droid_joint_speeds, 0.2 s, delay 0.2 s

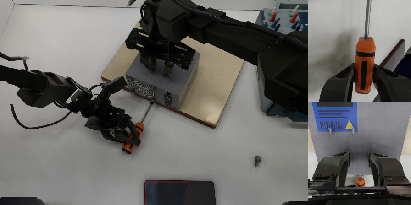R joints 36 32 -8 -1 66 62, 388 6 124, 1 2 -100, -43 -90 -2, 28. L joints -15 28 40 -61 51 59, 233 79 39, -28 -63 -72, -30 -66 69, 24. Camera 22 -6 677, 44 4 -89, 2 -100 -4

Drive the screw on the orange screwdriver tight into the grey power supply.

[0.00, 0.01, -0.02, 0.00, 0.01, 0.00, 0.58, -0.44, -0.25, 0.02, 0.83, -0.48, -1.14, 1.00]
